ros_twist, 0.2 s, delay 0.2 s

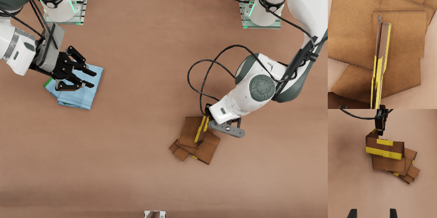R 563 -199 385, 7 69 -72, 100 -7 3, 37. L 601 227 129, -4 -15 -99, -28 -95 15, 36. Camera 873 28 1040, -32 -1 -95, -2 100 0

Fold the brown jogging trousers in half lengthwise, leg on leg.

right_twist: {linear: {x: 0.000, y: 0.000, z: 0.000}, angular: {x: 0.00, y: 0.00, z: 0.00}}
right_gripper: {position: 0.036}
left_twist: {linear: {x: -0.003, y: -0.022, z: -0.100}, angular: {x: 0.01, y: -0.01, z: -0.01}}
left_gripper: {position: 0.036}
